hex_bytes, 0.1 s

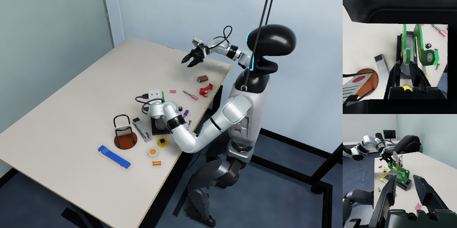R 73 619 911, -74 17 -65, -66 0 75, 36. L -63 730 711, -8 71 70, 99 -1 13, 19. Camera 843, 0 73 69, 100 -1 0

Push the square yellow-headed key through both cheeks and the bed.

8008008008008008008E78008008008038067F4BF7
